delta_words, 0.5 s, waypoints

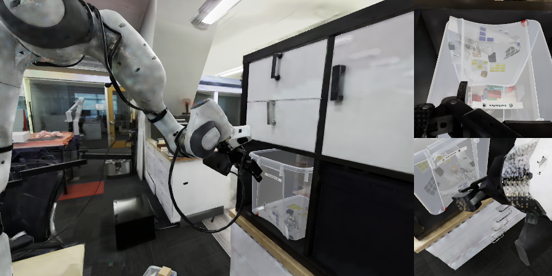R 174 244 653, 57 77 30, -47 0 88, 88. Camera 521, 0 15 99, 100 -2 0

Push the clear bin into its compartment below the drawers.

R right 1 down 2 tipleft 1
